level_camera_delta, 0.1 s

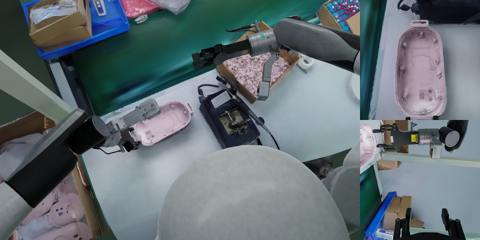R 49 826 356, -96 9 -25, -7 -99 -8, 54. L -141 1008 188, 30 94 17, 50 0 -87, 40. Camera 1084, 0 97 23, 100 0 0

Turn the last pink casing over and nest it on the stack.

R500500500500500500499 L500502500500500500460
